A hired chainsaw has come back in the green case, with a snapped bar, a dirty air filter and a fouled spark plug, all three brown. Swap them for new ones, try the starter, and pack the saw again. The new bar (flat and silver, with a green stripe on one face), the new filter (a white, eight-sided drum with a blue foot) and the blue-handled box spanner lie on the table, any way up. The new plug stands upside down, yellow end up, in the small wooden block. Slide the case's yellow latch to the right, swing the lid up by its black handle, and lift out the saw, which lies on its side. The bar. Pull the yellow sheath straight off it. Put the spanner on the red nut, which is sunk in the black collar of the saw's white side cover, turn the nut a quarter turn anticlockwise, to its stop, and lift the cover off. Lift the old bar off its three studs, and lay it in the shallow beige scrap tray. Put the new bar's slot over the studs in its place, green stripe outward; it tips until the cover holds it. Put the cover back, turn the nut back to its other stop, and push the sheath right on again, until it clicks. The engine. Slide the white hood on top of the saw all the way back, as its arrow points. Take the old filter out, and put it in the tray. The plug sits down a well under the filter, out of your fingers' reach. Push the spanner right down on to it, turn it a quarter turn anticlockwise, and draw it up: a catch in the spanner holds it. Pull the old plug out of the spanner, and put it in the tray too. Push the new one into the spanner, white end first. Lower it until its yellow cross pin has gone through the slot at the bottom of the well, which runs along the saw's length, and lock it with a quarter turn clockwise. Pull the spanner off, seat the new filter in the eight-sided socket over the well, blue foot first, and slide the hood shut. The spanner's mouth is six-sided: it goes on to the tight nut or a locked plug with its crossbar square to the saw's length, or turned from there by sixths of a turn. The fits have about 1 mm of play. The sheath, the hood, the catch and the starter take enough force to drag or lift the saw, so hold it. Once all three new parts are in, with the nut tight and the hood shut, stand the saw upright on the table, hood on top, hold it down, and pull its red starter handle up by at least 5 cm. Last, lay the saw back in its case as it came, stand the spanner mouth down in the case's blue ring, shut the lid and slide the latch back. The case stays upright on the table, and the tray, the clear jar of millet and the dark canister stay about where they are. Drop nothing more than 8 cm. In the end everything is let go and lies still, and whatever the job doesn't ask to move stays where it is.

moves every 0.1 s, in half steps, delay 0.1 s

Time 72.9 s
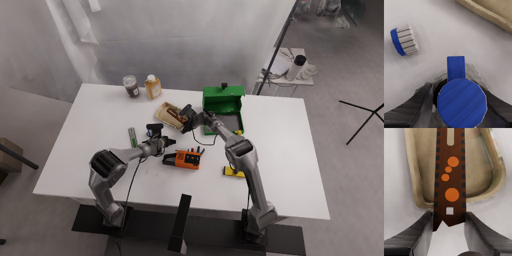C559 R490750411459584537568501573032 L457751386495582556600501507034

R474474531511508509490
R474474531513508509490
R476474531513508509490
R474472529513508509490
